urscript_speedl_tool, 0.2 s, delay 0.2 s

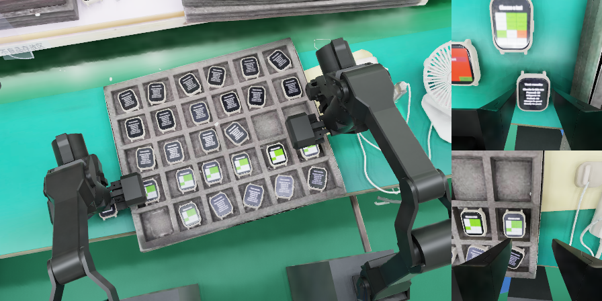R 207 909 278, -1 100 0, 96 1 27, 45. L -252 993 143, -1 100 0, 96 0 28, 43. Camera 1012, 0 97 26, 100 0 0

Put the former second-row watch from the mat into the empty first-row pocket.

speedl(in_tool([0.000, 0.000, 0.000, 0.00, 0.00, 0.00]), a=5) # right
rq_move(120) # right
speedl(in_tool([0.000, 0.000, 0.000, 0.00, 0.00, 0.00]), a=5) # left
rq_move(171) # left
